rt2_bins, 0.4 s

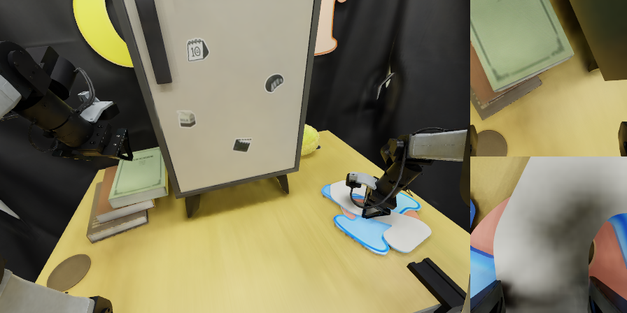R 407 -324 23, 7 26 -96, 91 -41 -5, 58. L 279 360 302, 47 1 -88, 0 -100 0, 98. Camera -81 0 550, 82 14 -56, 12 -99 -7

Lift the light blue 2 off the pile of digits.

0 109 167 161 163 139 91 208 128 128 128 128 128 128 0
